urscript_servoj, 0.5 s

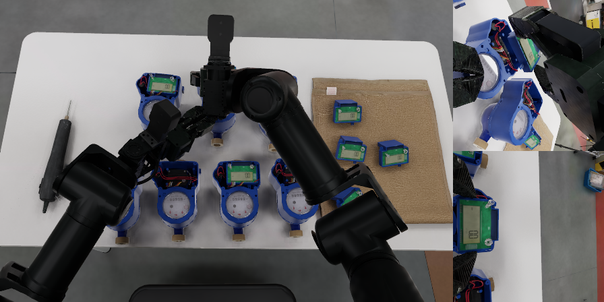R joints -49 -2 37 -71 -80 52 -70, 615 -5 145, 58 -3 -81, -3 -100 1, 71. L joints -12 23 -27 -106 16 37 -16, 532 16 114, 65 -62 -45, -69 -72 -1, 0. Camera 146 1 958, 33 -2 -94, 1 -100 3
servoj([-0.8563, -0.0349, 0.6502, -1.2448, -1.3912, 0.9016, -1.2161]) # right
rq_move(61) # right
servoj([-0.2081, 0.3981, -0.4725, -1.8586, 0.2807, 0.6521, -0.2757]) # left
rq_move(255) # left

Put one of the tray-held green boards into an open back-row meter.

servoj([-0.9088, -0.0731, 0.7982, -1.1555, -1.4301, 0.7849, -1.1362]) # right
rq_move(91) # right
servoj([-0.2077, 0.3992, -0.4729, -1.8568, 0.2811, 0.6573, -0.2756]) # left
